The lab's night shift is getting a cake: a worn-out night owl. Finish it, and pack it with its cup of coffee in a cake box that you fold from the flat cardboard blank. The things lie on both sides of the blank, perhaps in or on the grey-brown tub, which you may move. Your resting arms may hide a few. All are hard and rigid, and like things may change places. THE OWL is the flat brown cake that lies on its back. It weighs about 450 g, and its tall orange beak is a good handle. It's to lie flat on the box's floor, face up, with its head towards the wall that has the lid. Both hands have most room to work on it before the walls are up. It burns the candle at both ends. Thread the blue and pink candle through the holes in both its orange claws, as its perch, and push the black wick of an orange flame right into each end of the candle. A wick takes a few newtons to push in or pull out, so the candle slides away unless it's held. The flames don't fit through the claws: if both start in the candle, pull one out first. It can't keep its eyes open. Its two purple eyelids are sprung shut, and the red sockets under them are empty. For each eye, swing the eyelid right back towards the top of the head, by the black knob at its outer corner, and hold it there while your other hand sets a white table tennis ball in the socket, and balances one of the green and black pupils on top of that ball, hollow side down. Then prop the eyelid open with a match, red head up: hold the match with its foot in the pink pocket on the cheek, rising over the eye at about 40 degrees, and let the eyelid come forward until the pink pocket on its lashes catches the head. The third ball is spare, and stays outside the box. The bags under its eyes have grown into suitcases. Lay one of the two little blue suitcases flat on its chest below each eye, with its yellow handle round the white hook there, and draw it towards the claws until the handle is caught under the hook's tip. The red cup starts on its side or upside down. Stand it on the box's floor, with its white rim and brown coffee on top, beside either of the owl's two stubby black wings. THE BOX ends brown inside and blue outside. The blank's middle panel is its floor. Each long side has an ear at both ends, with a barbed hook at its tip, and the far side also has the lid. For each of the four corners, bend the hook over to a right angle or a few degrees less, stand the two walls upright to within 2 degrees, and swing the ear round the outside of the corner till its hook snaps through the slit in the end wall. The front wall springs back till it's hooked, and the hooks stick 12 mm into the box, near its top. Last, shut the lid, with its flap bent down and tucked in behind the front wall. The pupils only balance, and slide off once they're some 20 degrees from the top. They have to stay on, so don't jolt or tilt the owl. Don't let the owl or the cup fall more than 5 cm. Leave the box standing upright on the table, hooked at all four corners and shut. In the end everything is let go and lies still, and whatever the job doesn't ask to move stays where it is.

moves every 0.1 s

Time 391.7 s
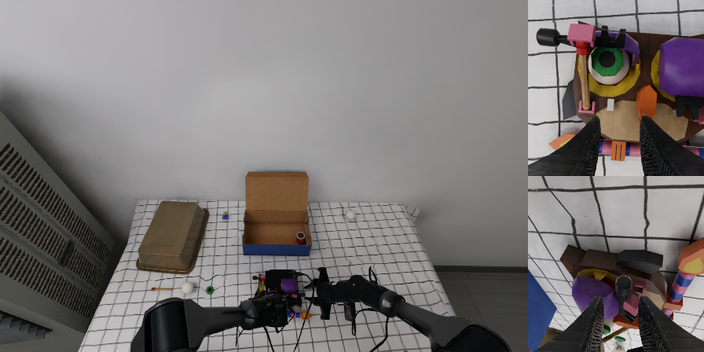C547 R542717317451584524494525403024 L513717314500591540600500500027

R506504499 L518501503504505499500
R506504499 L517501503504505499500
R505504499 L517501503503505499500
R505504499 L517501503503505499500
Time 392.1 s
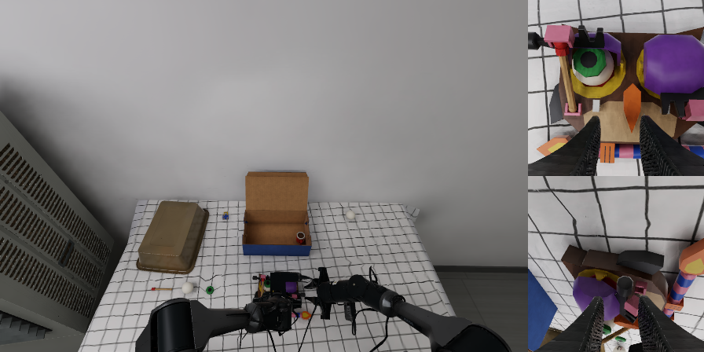C547 R542717317451584524494525403024 L516717314501590543600501496027

R505504499 L514501503503504498500
R505504499 L511500503502503498500
R505504499 L509500503
R504503499 L507501503
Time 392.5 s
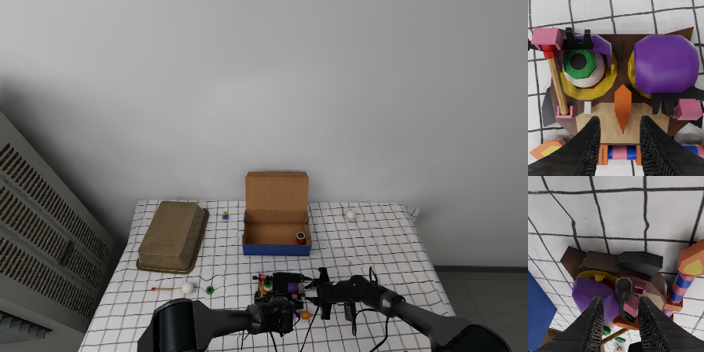C547 R543717317451584524494524403024 L517717314502590544600501494027

R504503499 L507500503
R504503499 L507500503
R504503499 L507500503
R504503499 L507500503
R504503499 L507500503
R504503499 L506500502
R504503499 L504500502
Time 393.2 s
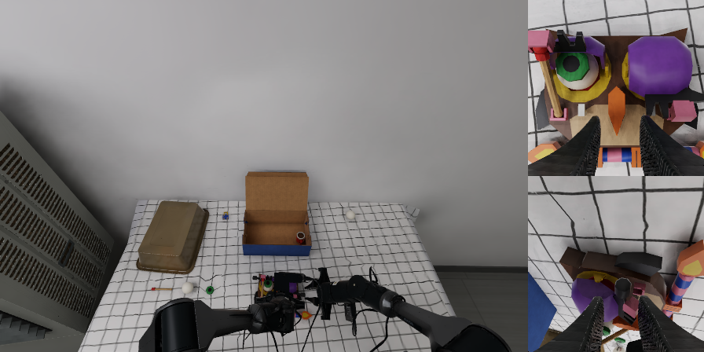C547 R543717317451584524494524403024 L519717314504590544600500493027

R504503500 L502500501
R503502500
R502501501
R502501500
R502501500
R502501500
R502501500
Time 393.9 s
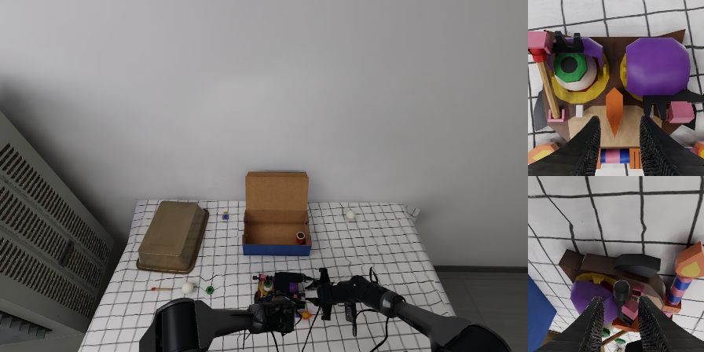C547 R543718316452584524493524403024 L519717314504589544600499493027

R502501500
R502501500
R502501500
R502501500
R502501500
R502501501
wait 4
L498502501
L496504503
L495504503
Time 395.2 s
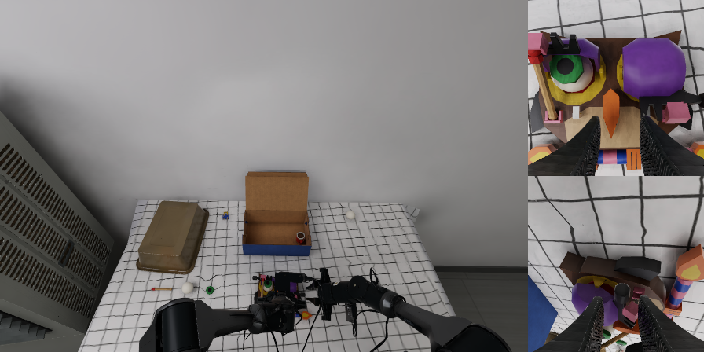C547 R544718316452584524492524403024 L520717314505589545600498492027

L493506503
L491508502499498502500
L492507501
L493505501
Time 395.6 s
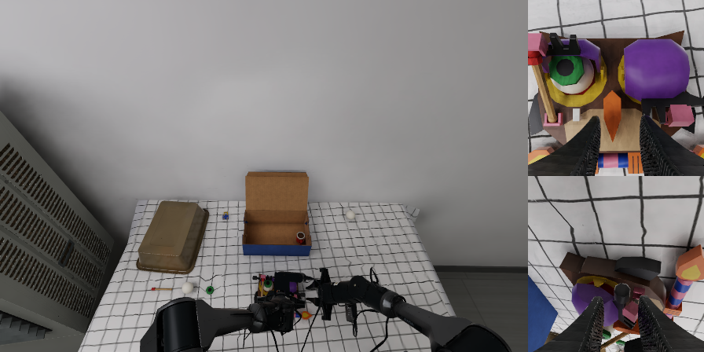C547 R544718316452584524492524403024 L519718315505589545600498492027

L493504501
L493503500
L494506501
L494509503
L494510503
L494511504
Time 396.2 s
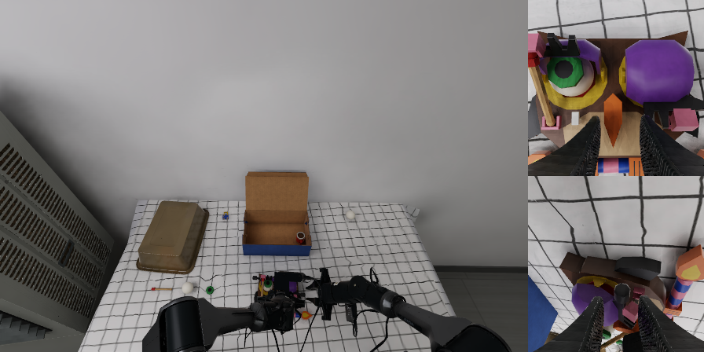C547 R544718316452584524492524403024 L519720316505589544600498492027

L494511504
L494510503
L494510503
L494511504
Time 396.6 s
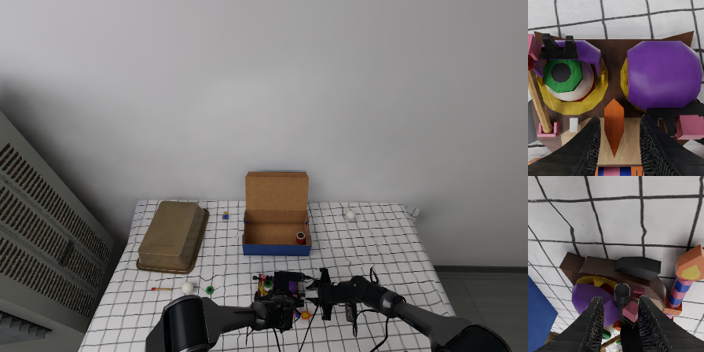C547 R544718316452584524492524403024 L519722317504589545600499493027

L495510504
L495508502
L496505501
L496504500
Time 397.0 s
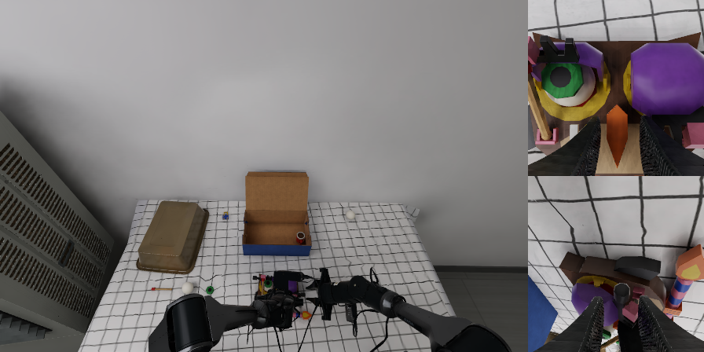C547 R544718316452584524492524403024 L519724318504589545600499493027

L496503500
L496503500
L496503500
L496503500
L496503500
L496503499
L496502499
L497501500
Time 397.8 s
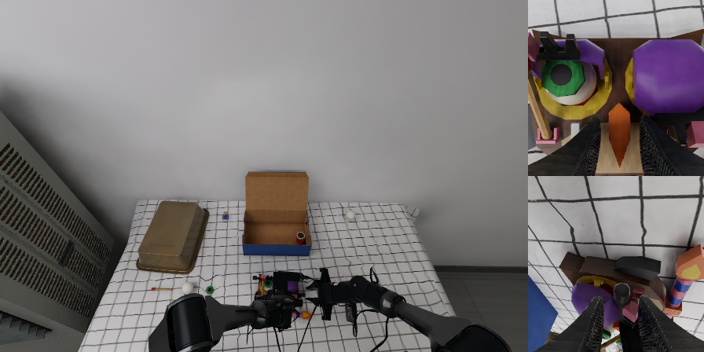C547 R544718316452584524492524403024 L518725317504590544600499493027

L498500500
L498500500
L498500500
L498500501
L498500500
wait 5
R497505500 L499500500500500500473
R493510501 L499500500500500500473
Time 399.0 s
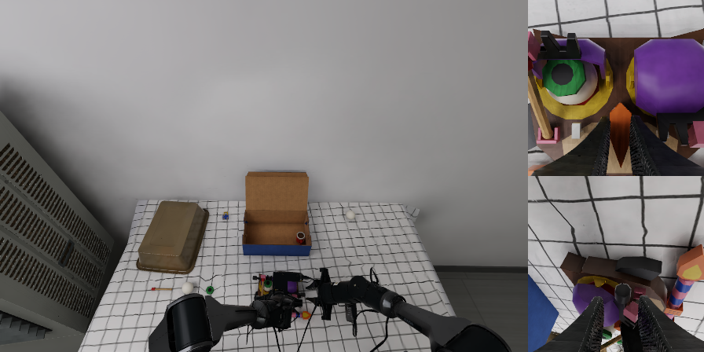C547 R544718317452584525492524403024 L518725317504590544600499493014

R494510501 L500500500500500500487
R493511500 L500500500500500500487
R493511500 L500500501500500500487
R493511500 L500500500
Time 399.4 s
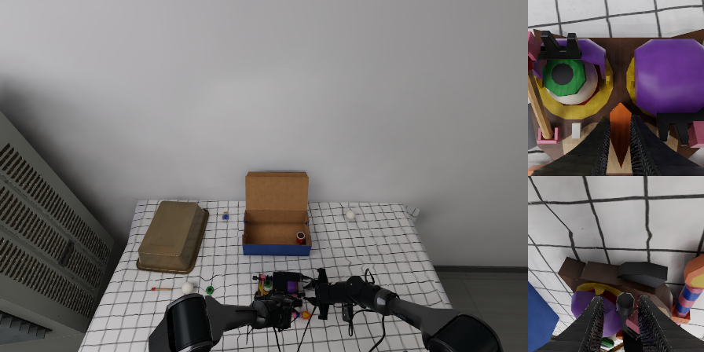C547 R542721318452584526491524403024 L518725317504590544600499493014

R495508499 L499500500
R495507499
R494508499
R494509499
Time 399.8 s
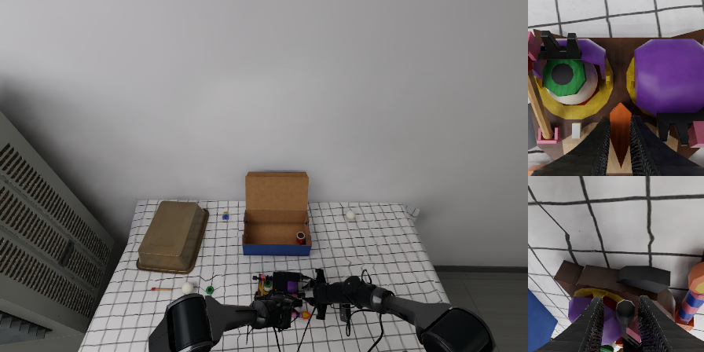C547 R541723318452584526491524403024 L518725317504590544600499493014

R493509500
R495506500
R496504499
R497502499
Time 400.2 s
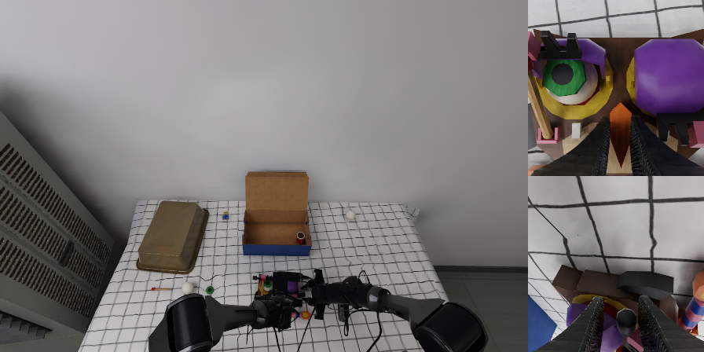C547 R540725319453584526490524404024 L518725317504590544600499493014

R497502499
R497502499
R497501499
R497501499
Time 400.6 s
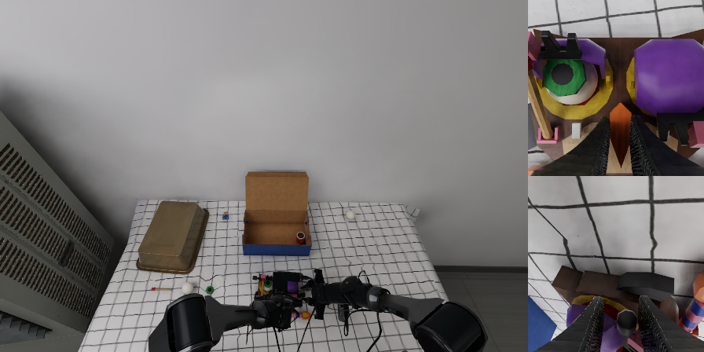C547 R540725319453584526490524403024 L518725317504590544600499493014

R497501499
R497501499
R497501499
R497501499
R497501499
R497501499
R498500500
R498499500
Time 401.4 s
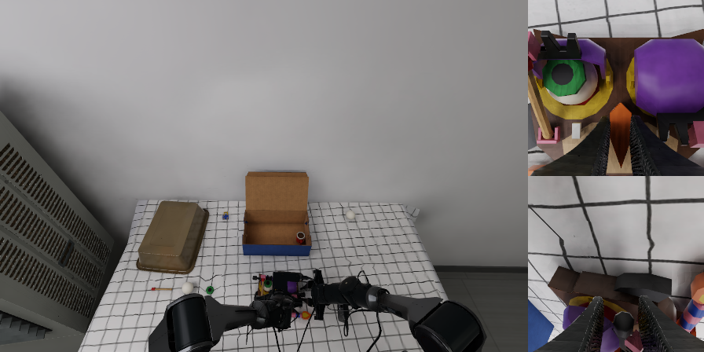C547 R540726318453584525491524403024 L518725317504590544600499493014

R498499500
R498499500
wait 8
R500500501501499500495
R500500501500499500495
R500500500500499500495
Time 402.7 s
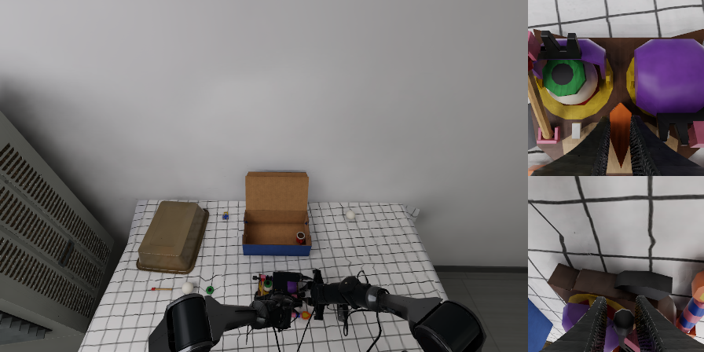C547 R539725319452584525492525403020 L518725317504590544600499493014

R500500500500500500495
R500501499500500500495
R500501500500500500495
R501501500500500500495
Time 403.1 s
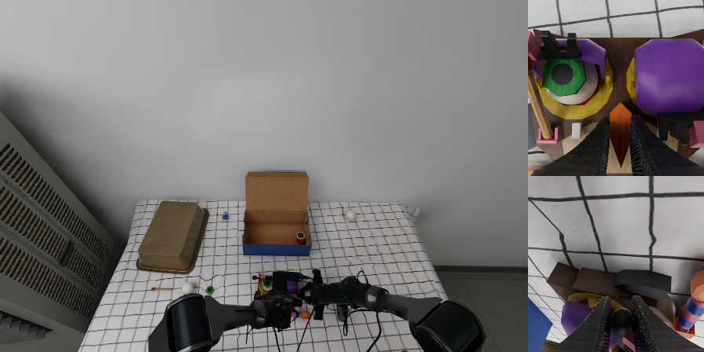C547 R539725319452584525493525403014 L518725318504590544600499493014

R501501500500500500495
R501501500500500500495
R501501500500500500495
R501501500500500500509
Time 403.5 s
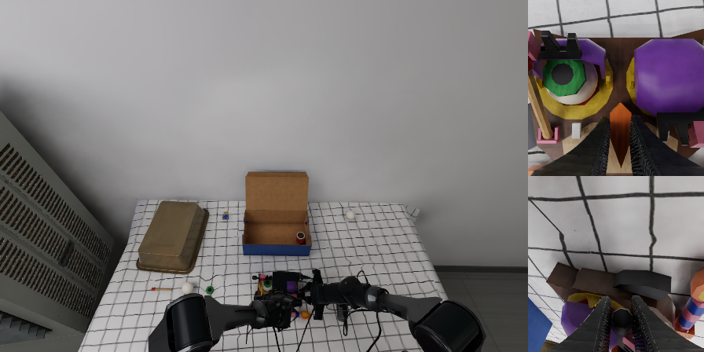C547 R539725319452584525493525403014 L518725318504590544600499493014

hold
hold
hold
R502498501492500501500
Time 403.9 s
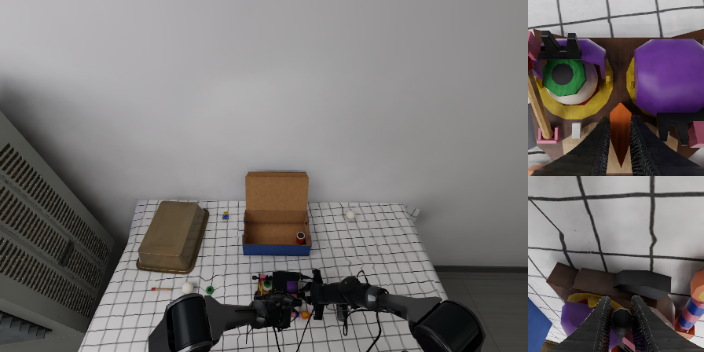C547 R539725319452584525493524403014 L518725318504590544600499493014

R502496502484500502500
R502494503478501503500
R502493504477501503500
R502492505477501502500
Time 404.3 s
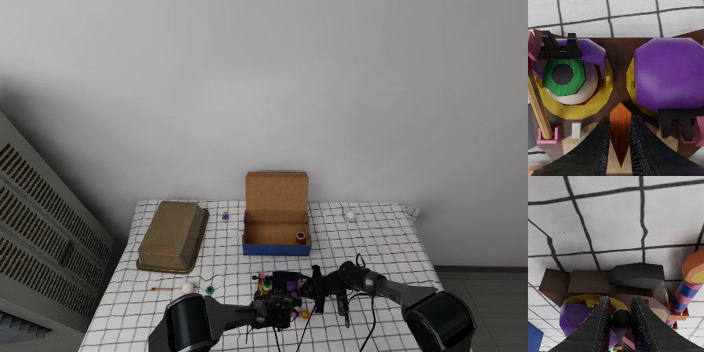C547 R539724319449586505493502400014 L518725318504590544600499493014

R502492506477501502500
R503492509483501503500
R503493511489501503500
R503494513495502503500
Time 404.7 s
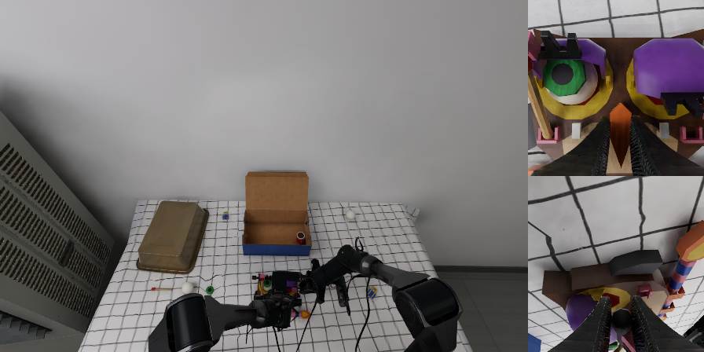C547 R539722322445583490494485401014 L518725318504590544600499493014

R503496515498502503500
R503498516499502503500
R503500517499502503500
R503503517500502504500
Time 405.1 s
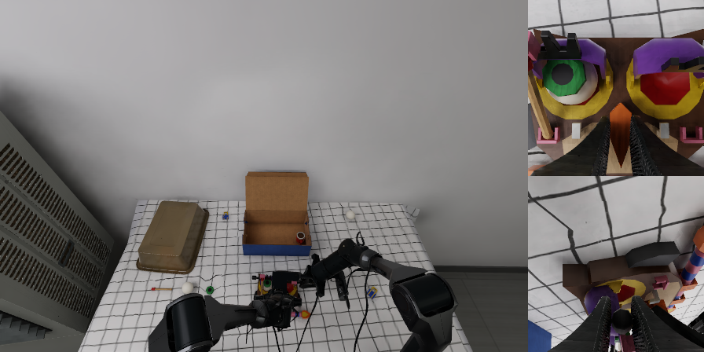C547 R539721326442581490494483402014 L518725318504590544600499493014

R503505516500502504500
R503507514500502503500
R503507511499502503500
R503507508
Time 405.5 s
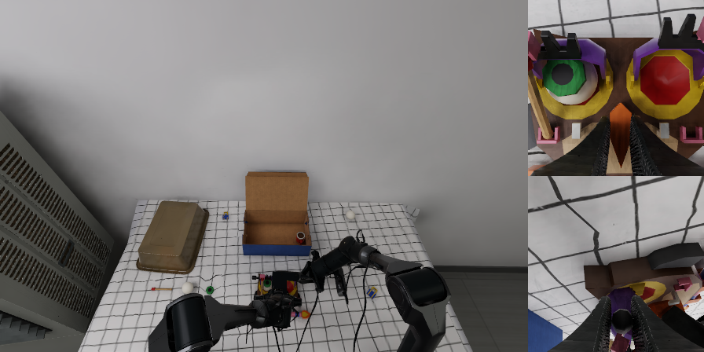C547 R539723330439579491493484402014 L518725318504590544600499493014

R503507507
R503508506
R503508505499501501500
R503507504
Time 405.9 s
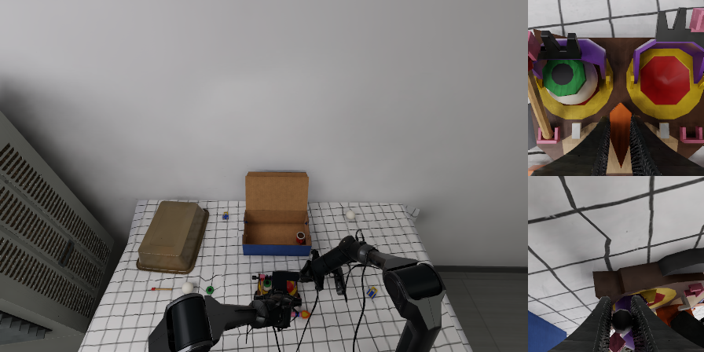C547 R539725332438578491493484402014 L518725318504590544600499493014

R503505503
R503503502
R503502501
R503502501
R503502501
R503502501
R503502501
R503502501
R503502501
R503502501
R502502501
R502502501
R503502501
R503502501
R502502501
R502502501
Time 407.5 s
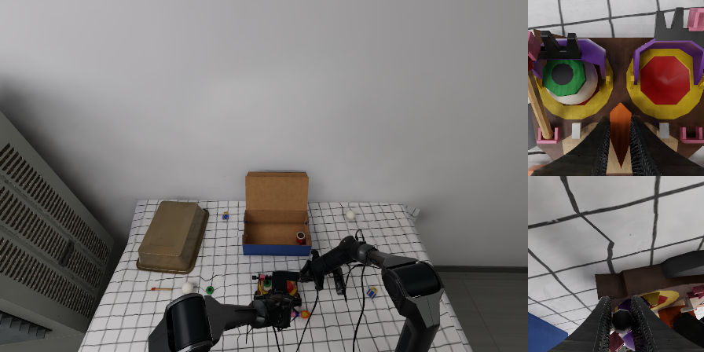C547 R539726332438578491493483402014 L518725318504590544600499493014

R503502501
R503502501
R502502501
R502502501
R503502501
R503502501
R502502501
R502502501
R502502501
R503502501
R503502501
R502501501
R502501501
R502502501
R502501501
R502501501500501500504 L500500500500500500514
R502501501 L501500500500500500510
R502502501 L501500500500500500507
R502502501
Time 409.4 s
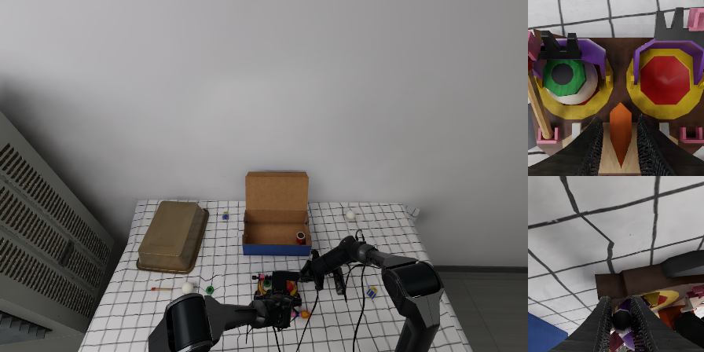C547 R539726332437578491493483402014 L518725318504590544600499493024

R502502501
R503502501
R502501501
R502501501
R502502501
R502502500
R502501500
R502502500
R502502501
R502501501
R502501500
R502502500
R502502500
R502501501
R502502501
R502502500
R502501500
R502501500
R502502500
R502501501
R502501500
R502501500
R502502500
R502502500
R502502501
R502501500
R502501500
R502502500 L500488494
R502502500 L500476488
R502501501 L487471494500497500540
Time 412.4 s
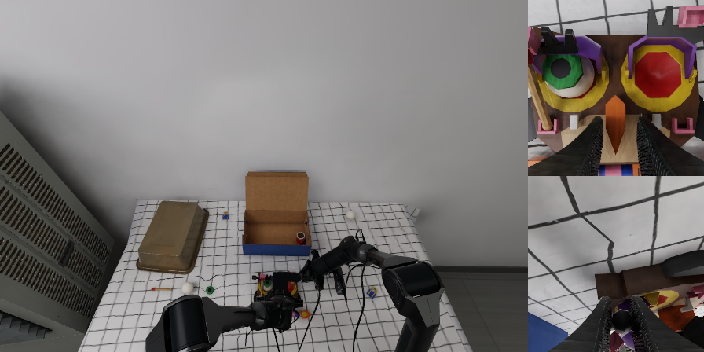C547 R539726332437577491493483402014 L518722316504590544600498493031

R502501501 L473471502501494500540
R502502500 L461480511501491501528
R502502500 L453488515500489503508
R502501500 L452493515500489503500
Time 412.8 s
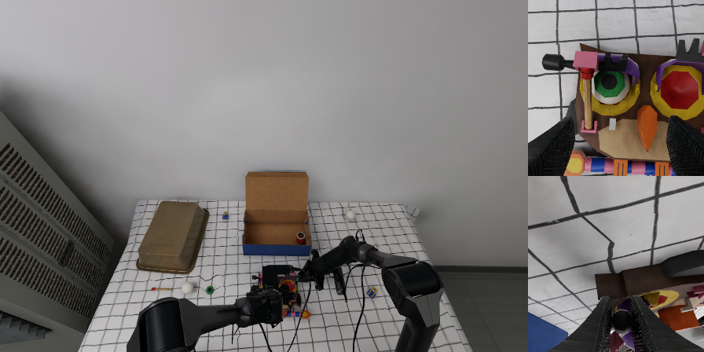C547 R539726332437577491493483402014 L509715319502589545600497501065

R502501500 L452495513500489503500
R502502500 L451495511500489503500
R502502501 L453496510500489503500
R502502500 L452497508500488503500
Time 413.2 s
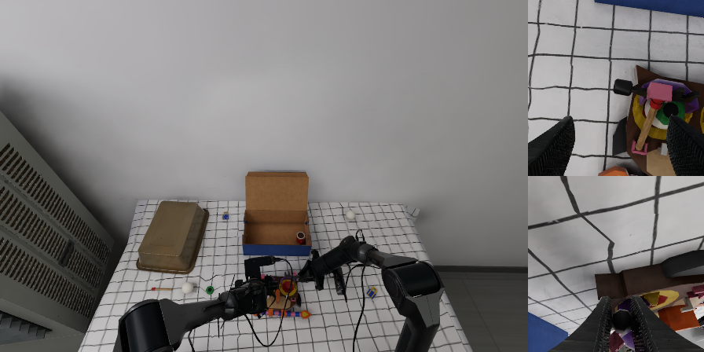C547 R539726332437577491493483402014 L496713324495589545599499513065

R502501500 L451498507500488504500
R502502500 L452499506499488504500
R502502500 L451500504499488504500
R502501500 L449501502499487504500
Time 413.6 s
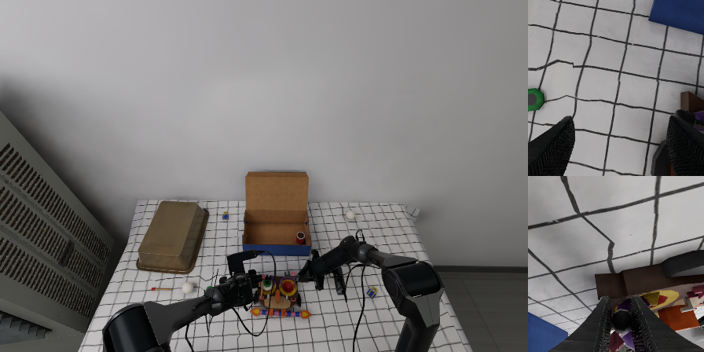C547 R539726332437577491493483402014 L482713327488589544597501526065

R502501500 L451502500498487505500
R502502500 L451504499497487505500
R502502500 L450505498497486505500
R502501500 L452506496497487505500
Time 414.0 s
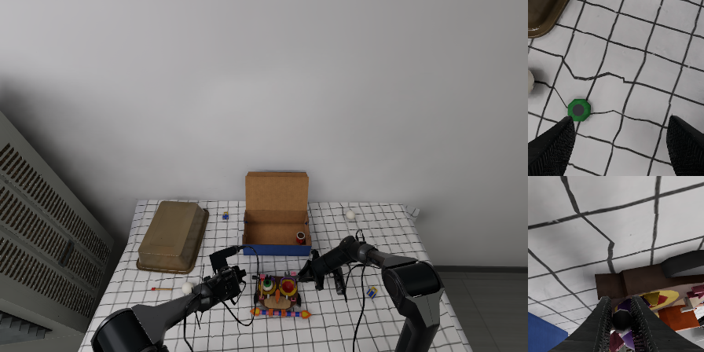C547 R539726332437577491493483402014 L468714328478589539592505540065

R502501500 L452507494496486506500
R502502500 L454507493495486506500
R502502500 L458507492495487506500
R502501501 L469506492496491504500
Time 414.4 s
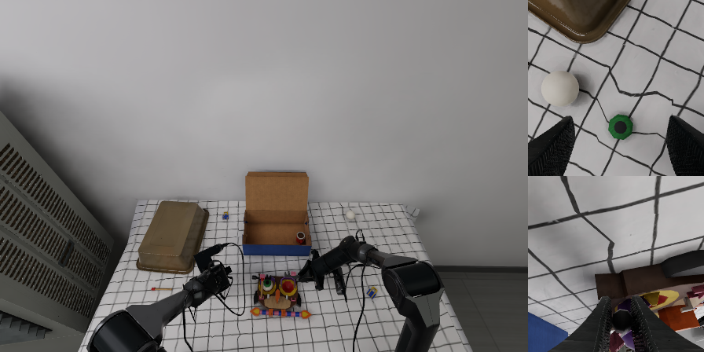C547 R539726332437577491493483402014 L456716328470589533585510552065

R502502500 L473506491496492504500
R502502500 L476506491495493504500
R502501500 L477506491495493504500
R502501500 L479506491495494504500
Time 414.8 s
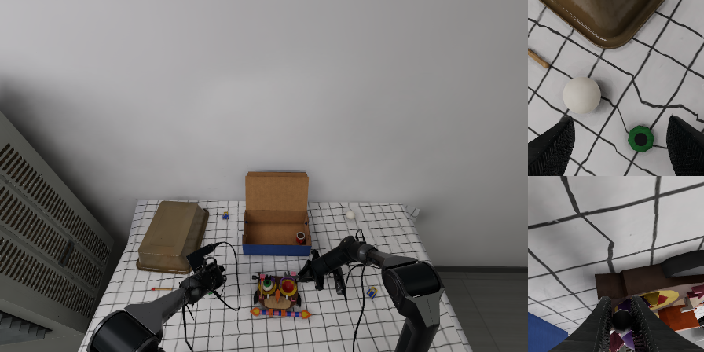C547 R539726332437577491493483402014 L450717328466589529581513557065

R502502500 L481506490496495503500
R502502500 L483506490496495503500
R502502500 L484505491496495503500
R502502500 L485505492496496503500
